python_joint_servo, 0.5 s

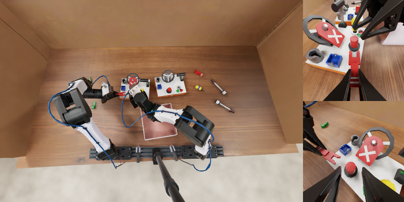R joints 53 115 58 25 13 8, 346 139 93, 69 52 -50, 60 -80 0, 40. L joints 23 124 77 -66 57 116, 346 243 76, 14 -86 -50, -99 -16 1, 13. Camera 31 33 899, 31 -1 -95, -2 -100 0
right.servo_j([0.922, 1.999, 1.013, 0.443, 0.234, 0.139])
right.gripper.move(0.040)
left.servo_j([0.394, 2.167, 1.352, -1.144, 0.989, 2.021])
left.gripper.move(0.013)

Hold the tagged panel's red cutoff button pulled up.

right.servo_j([0.934, 2.013, 1.029, 0.439, 0.254, 0.147])
left.gripper.move(0.000)
